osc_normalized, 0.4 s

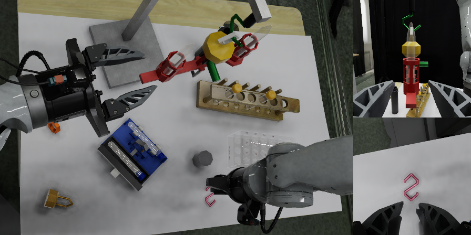R 200 -254 55, 0 1 -100, 18 98 1, 23. L 369 -3 318, 27 -96 0, -96 -27 0, 47. Camera 149 203 924, 22 -38 -90, -10 -93 37

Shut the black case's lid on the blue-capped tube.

[0.004, 0.005, 0.001, 0.000, 0.000, -0.005, 0.39, -0.070, 0.002, -0.036, 0.034, 0.019, 0.028, -0.24]
